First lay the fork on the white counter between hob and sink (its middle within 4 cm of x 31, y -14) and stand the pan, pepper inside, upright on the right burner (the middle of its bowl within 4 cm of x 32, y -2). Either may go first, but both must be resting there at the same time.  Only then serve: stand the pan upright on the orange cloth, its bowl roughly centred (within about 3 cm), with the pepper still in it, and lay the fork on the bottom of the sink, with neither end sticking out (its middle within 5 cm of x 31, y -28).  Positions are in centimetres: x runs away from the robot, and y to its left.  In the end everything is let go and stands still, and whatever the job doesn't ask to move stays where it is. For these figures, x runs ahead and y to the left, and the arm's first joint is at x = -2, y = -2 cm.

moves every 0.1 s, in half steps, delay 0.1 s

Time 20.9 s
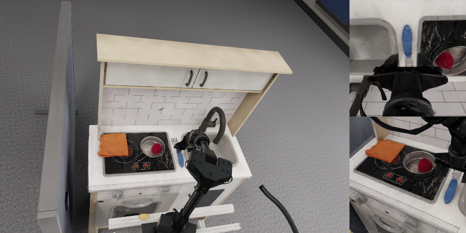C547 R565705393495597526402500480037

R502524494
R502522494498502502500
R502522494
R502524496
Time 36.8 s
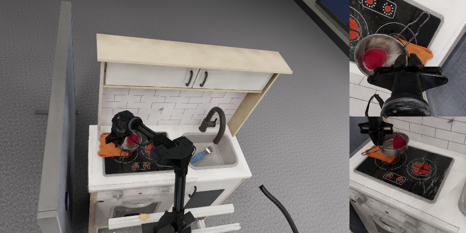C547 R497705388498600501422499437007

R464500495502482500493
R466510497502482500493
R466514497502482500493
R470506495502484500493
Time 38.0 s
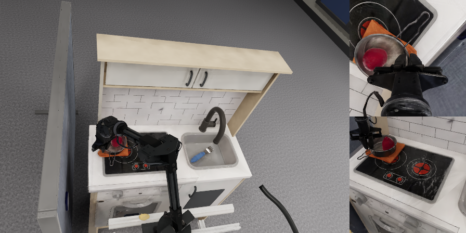C547 R489713387497600501433499426007

R496500502
R498500502
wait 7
R500502500500500498525
R502502500500500498525
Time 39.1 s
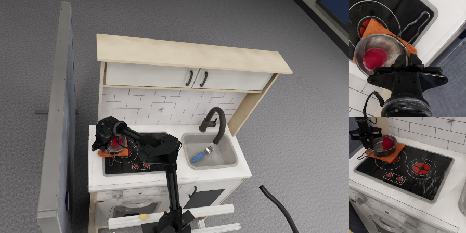C547 R489713387497600500433499426013

R500500500500500500518
R498490502
R496490502
R500494502
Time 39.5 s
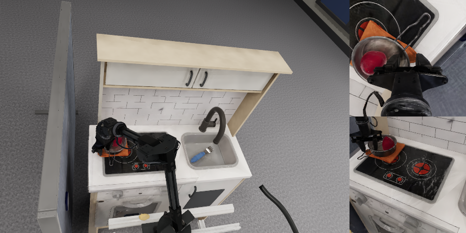C547 R489715386499600499433498426031

R498494502
R498458500
R500418500
R500398494502500502507
R499390486504500504507
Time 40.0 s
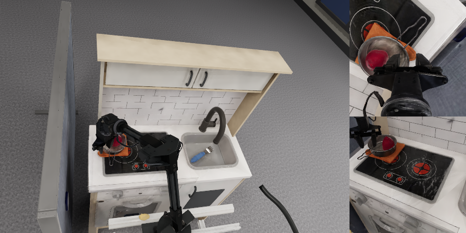C547 R490707386500600497433498426033

R503418470504500504517
R504442460504498504514
R503468472502500502507
R501490486
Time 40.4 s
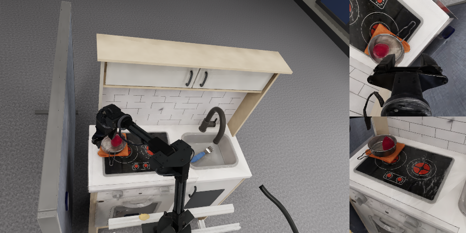C547 R489691381497600501435499424051

R504498494
R504498496
R504498498
R502498498
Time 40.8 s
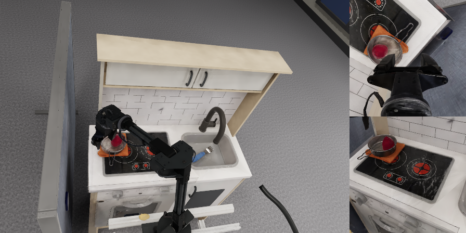C547 R490691380497600501435499424051

hold
hold
hold
hold
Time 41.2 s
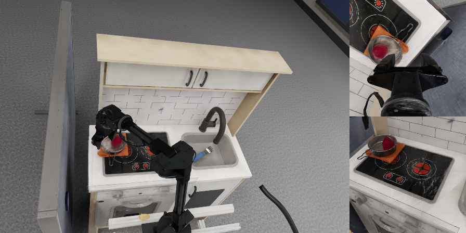C547 R490691380497600501434499425051

hold
hold
hold
hold
